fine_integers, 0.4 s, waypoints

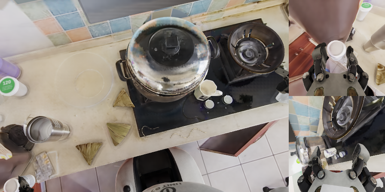R 359 -555 162, 78 22 -59, -42 -51 -75, 104. L 202 522 140, 75 51 -42, 57 -82 0, 59. Camera 248 24 863, 23 -6 -97, -24 -97 0
35897,-55518,16184,-21259,10384,-8996,10351,20242,52172,14038,-23032,-7155,-14639,5931

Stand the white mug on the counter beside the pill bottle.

35172,-50825,15262,-21660,4837,-10020,10366,20232,52168,14013,-23040,-7158,-14628,3455
